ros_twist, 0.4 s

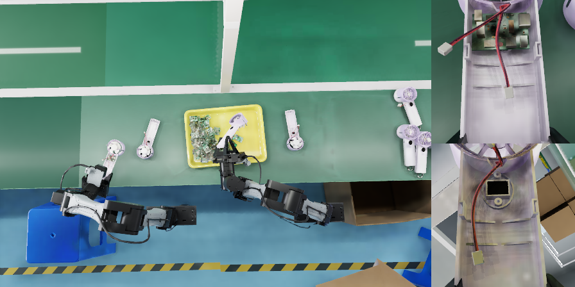R 297 82 130, 100 5 7, 3 60 -80, 40. L 176 563 84, 64 -26 -72, -37 -93 2, 40. Camera 99 128 1475, 14 -1 -99, -2 -100 0

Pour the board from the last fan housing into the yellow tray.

right_twist: {linear: {x: 0.000, y: 0.000, z: 0.000}, angular: {x: -0.01, y: 0.00, z: 0.01}}
right_gripper: {position: 0.026}
left_twist: {linear: {x: -0.001, y: 0.001, z: 0.001}, angular: {x: 0.00, y: 0.00, z: 0.00}}
left_gripper: {position: 0.026}
